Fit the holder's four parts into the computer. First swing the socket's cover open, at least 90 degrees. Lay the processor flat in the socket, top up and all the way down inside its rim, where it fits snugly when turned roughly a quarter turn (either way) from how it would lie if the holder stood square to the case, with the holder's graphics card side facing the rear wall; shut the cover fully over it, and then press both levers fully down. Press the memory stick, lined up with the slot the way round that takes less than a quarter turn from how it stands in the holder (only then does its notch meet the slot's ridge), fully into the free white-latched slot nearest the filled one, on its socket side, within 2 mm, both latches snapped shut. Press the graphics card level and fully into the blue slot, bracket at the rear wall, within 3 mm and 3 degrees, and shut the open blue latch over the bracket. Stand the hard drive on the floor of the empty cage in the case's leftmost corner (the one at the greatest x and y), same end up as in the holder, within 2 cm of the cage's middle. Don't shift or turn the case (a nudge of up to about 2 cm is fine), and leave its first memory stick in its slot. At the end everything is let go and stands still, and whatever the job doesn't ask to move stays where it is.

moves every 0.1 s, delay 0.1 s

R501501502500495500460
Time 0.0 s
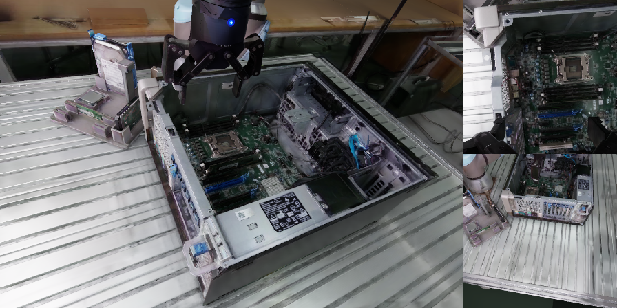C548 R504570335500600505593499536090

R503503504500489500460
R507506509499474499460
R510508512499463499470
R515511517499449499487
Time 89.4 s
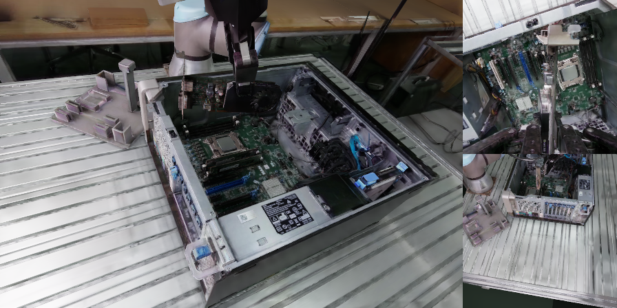C548 R520561330524596513473493596016

R520556486500480499490
R508568495500491500490
R502568498500496500490
R497559499
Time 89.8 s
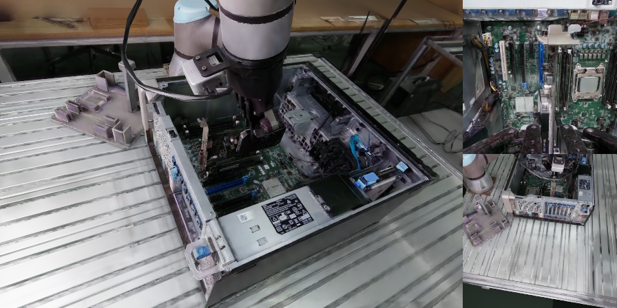C548 R525583326522596517456494590016

R496551498
R496534498
R496523499
R498510499
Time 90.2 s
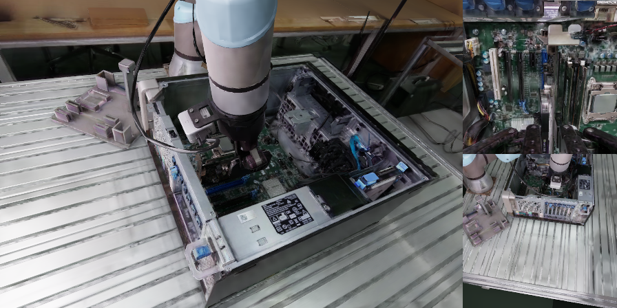C548 R524597326522596517456494589016

R499506500
R500502500
hold
hold
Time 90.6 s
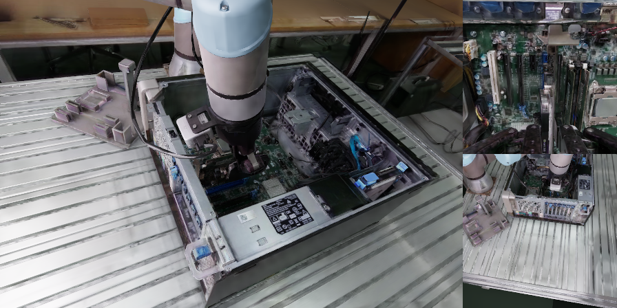C548 R524599325522596517456494589016

hold
R497503499
R494505498
R491506497
R491505496
R494506497
R497507498
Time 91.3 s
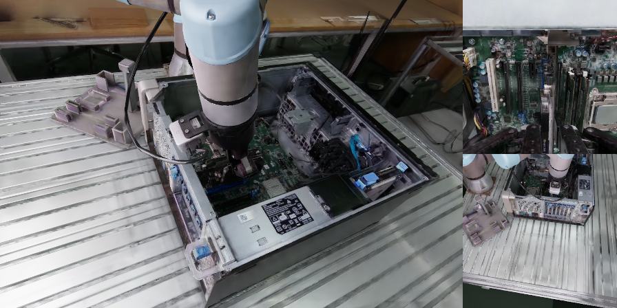C548 R521600324522596517456494589016

R499507499
R499506500
R499505500
R499504500
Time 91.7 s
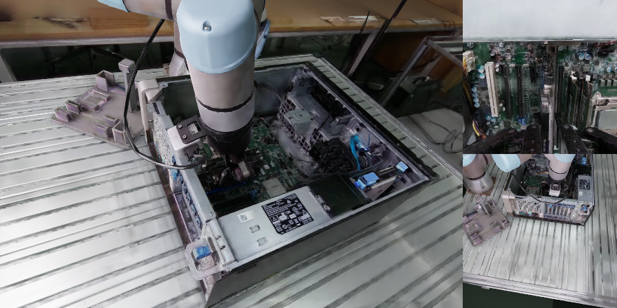C548 R520603324522596517456494589016

R500504500
R500504500
R500504501
R500503501
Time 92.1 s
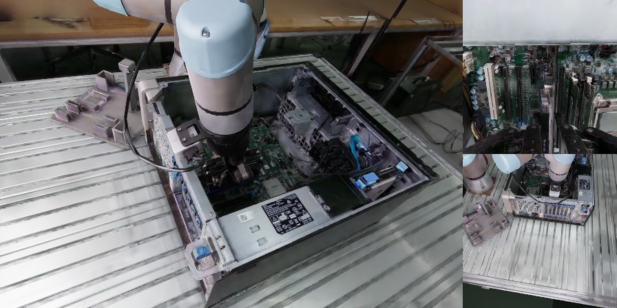C548 R520604324522596517456494589016

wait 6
R500502501
R500502501
R500502501
R500502501
R500502501
R500502501
R500502501
R500502501
R500502501
R500502501
R500502501
R500502501
R500502501
R500502501
R500502501
R500502501501500500514
R500502501501500500509
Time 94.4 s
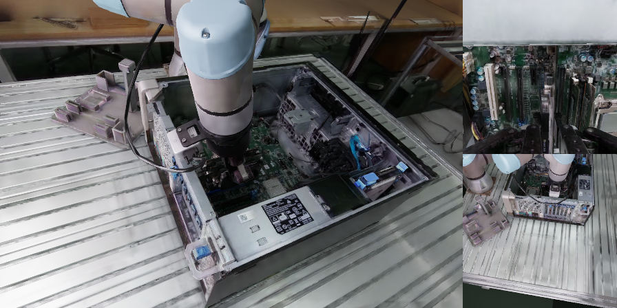C548 R520604324522596517456494589016

R500497501501500500509
R500491500
R502482501
R504476501
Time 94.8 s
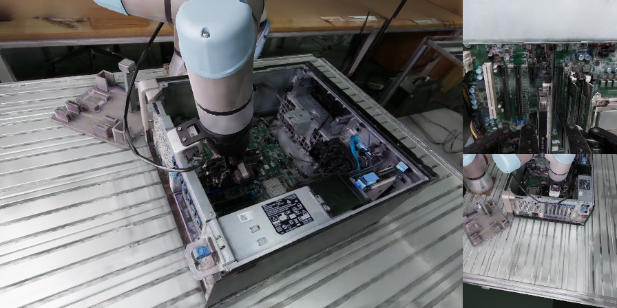C548 R520603324522596518456493589025

R505477502
R505481501
R503490501
R502494500
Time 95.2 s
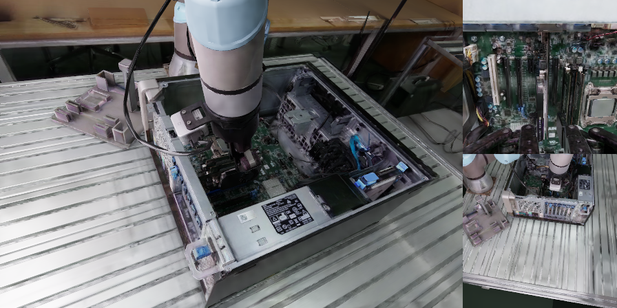C548 R522596325522596518456493589025

hold
hold
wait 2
R498493498498500502474
R495487497497500504474
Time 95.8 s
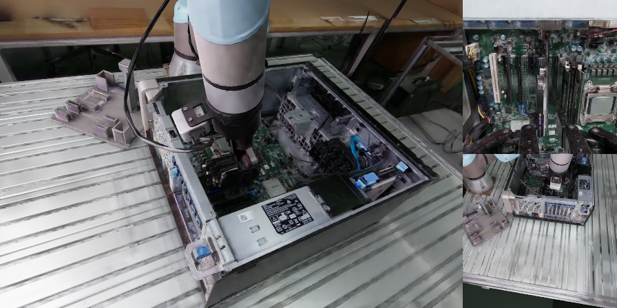C548 R522595325522596518456493589025

R488470493493500509476
R482457490490500512494
R472450485490501511500
R464453482492501507500
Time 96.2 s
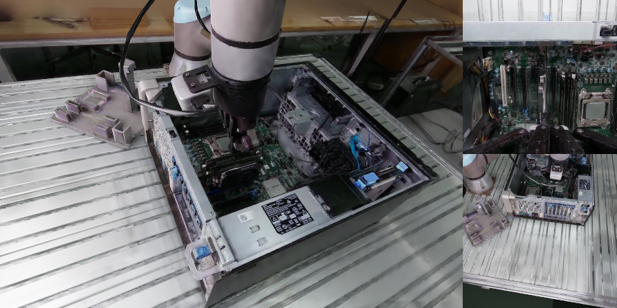C548 R517583322511599509456497590000

R452469476499500496500
R444482473505500487500
R446498474508500482500
R453504478508500483500
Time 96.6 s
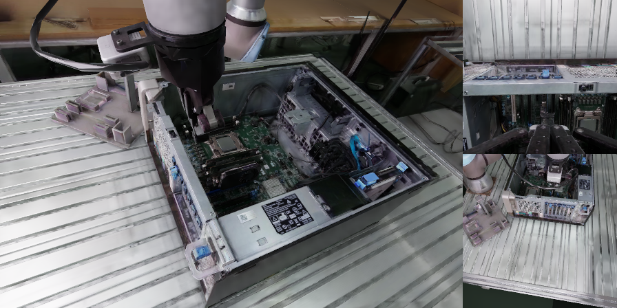C548 R500572314517598509457500590000

R472520487505500489500
R484530493504500493500
R498535500
R500533501
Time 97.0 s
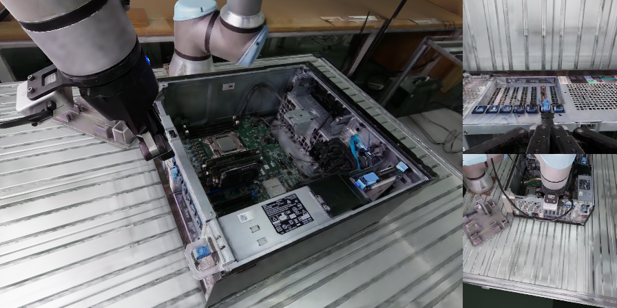C548 R490579309530594515457500590000

R502524501
R502518501
R501512501
R502512501
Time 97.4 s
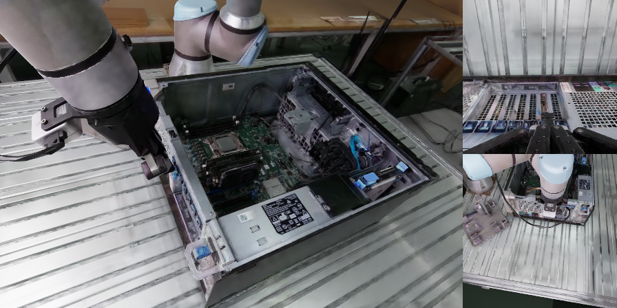C548 R491587309531594515457500590000

R502509501
R503508502
R503506502
R504504502
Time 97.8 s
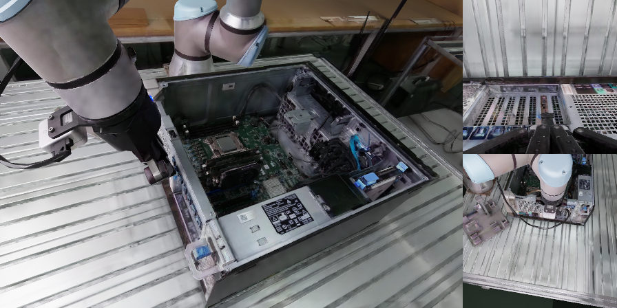C548 R491590310531594515457500590000

R503503502
R502502502
R502502502
R502501502
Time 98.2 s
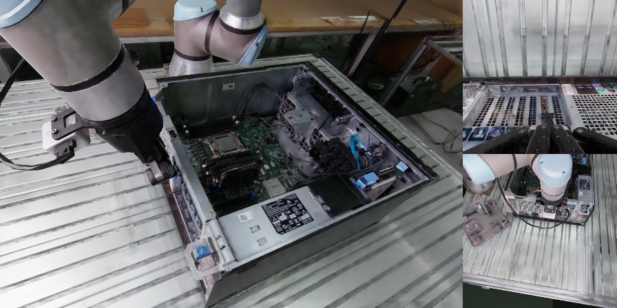C548 R492591310531594515457500590000

R502501502
R502501502
R499499500
R495496498
R492495497
R490495496
R494498498
R497499499
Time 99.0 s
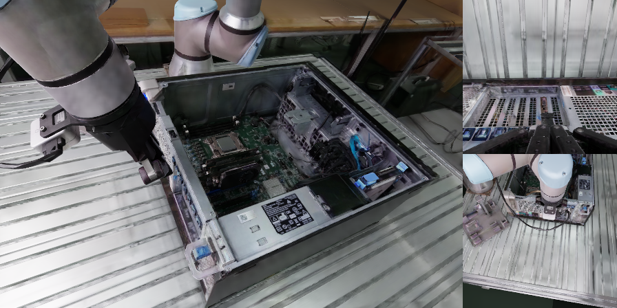C548 R489589309531594515457500590000

hold
hold
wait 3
R499495500500500500540
R499488500500500500540
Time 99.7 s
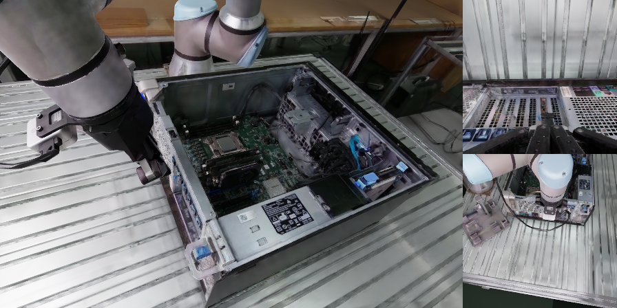C548 R489588309531594515457500590001

R501473501499500500540
R504461502499500501540
R515464507498500504540
R526473511497500507527
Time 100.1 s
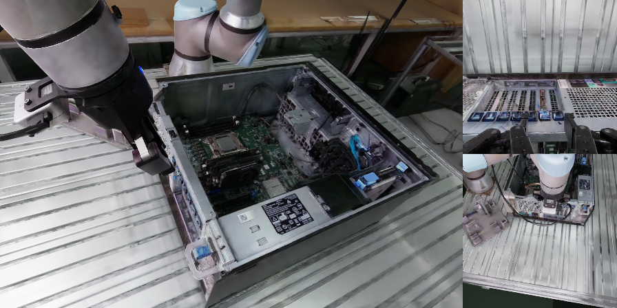C548 R490577309530594515457500590057

R544487521494500511513
R554494526493500513500
R559499528493500514500
R555499526493500514500
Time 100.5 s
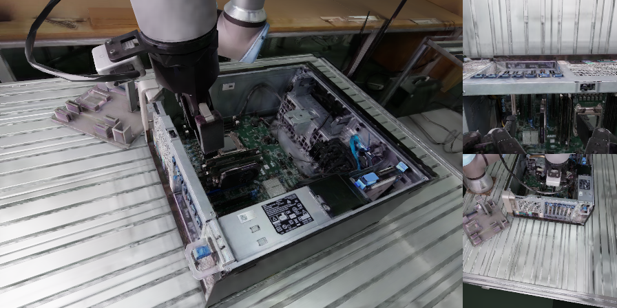C548 R506574316517598508457500590070

R545499522494500512500
R537499519495500510500
R524499512497500506500
R517500508498500504500
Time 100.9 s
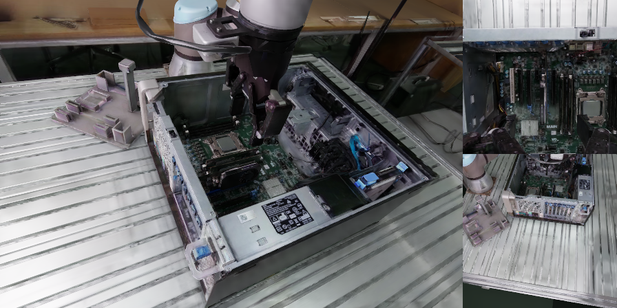C548 R521573324502600501457500590070

R507500503
R504500502
hold
hold
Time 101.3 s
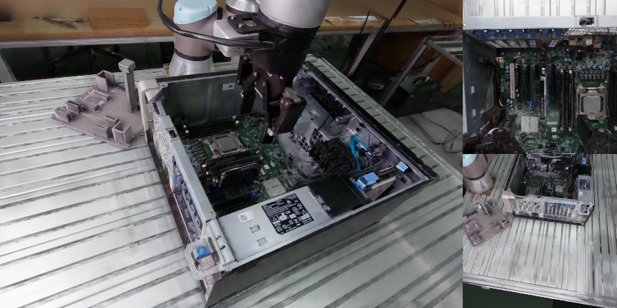C548 R524573325500600500457500590070

hold
hold
hold
hold
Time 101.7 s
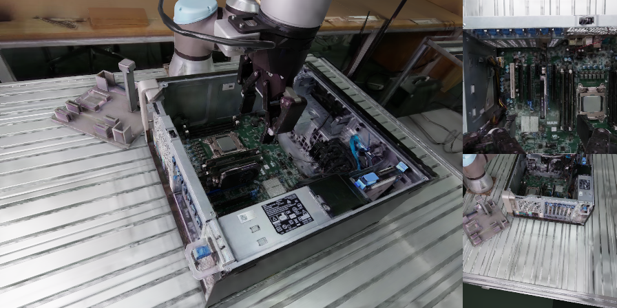C548 R524573325500600500457500590070

hold
hold
hold
hold
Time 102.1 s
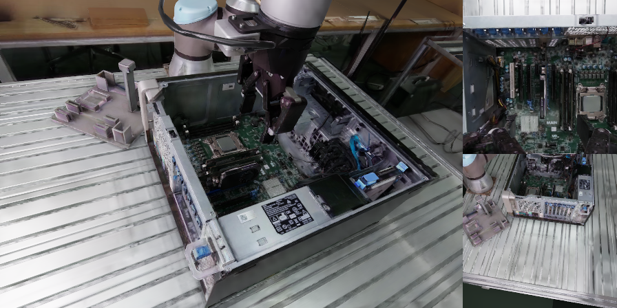C548 R524573325500600500457500590070

hold
hold
hold
hold
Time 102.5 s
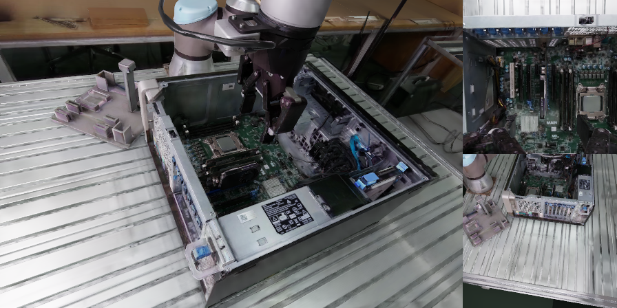C548 R524573325500600500457500590070

done
